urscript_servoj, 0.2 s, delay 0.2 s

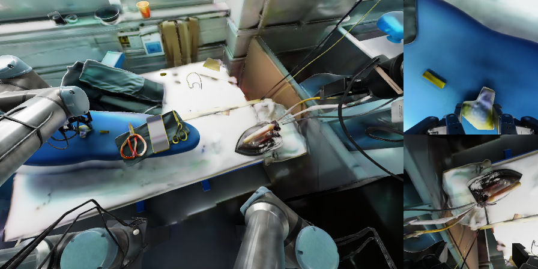R joints 45 -126 111 -95 -71 -42, 373 -372 402, 45 0 -89, 0 100 0, 87. L joints 97 -91 117 -115 -90 -22, 423 494 155, 0 0 -100, -49 87 0, 45. Camera 73 -1 751, 47 0 -88, -1 -100 -1
servoj([0.7793, -2.1955, 1.9459, -1.6629, -1.2452, -0.7304]) # right
rq_move(1) # right
servoj([1.7010, -1.5937, 2.0337, -2.0077, -1.5698, -0.3839]) # left
rq_move(125) # left

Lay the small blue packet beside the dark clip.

rq_move(0) # right
servoj([1.7012, -1.5885, 2.0444, -2.0235, -1.5696, -0.3839]) # left
rq_move(240) # left
